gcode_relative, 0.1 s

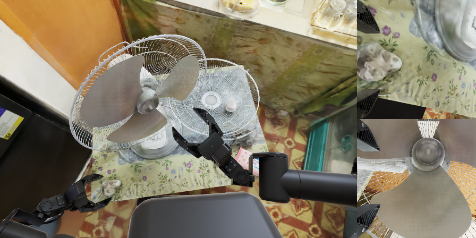R 375 6 302, 75 66 -11, 67 -73 17, 87. L 159 321 20, 32 -56 -77, -86 -51 1, 92. Camera 143 21 898, 35 1 -94, 2 -100 0

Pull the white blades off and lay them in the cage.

T1 G91 G1 X-2.1 Y2.8 Z3.8 A0.6 B-0.5 C-0.6 S86.1
T2 G91 G1 X-0.3 Y0.2 Z1.4 A0.0 B0.0 C0.0 S92.2
